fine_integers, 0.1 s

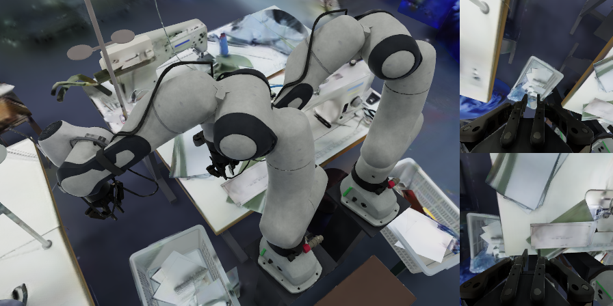R 285 218 145, -11 -11 -99, 1 -99 11, 26. L 342 604 191, -24 -10 -97, 40 -92 0, 25. Camera -240 572 1121, 49 -34 -80, -57 -82 -1
28518,21842,14528,30304,71,-1674,2636,34162,60377,19121,29984,6277,-3917,2538

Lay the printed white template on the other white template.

done
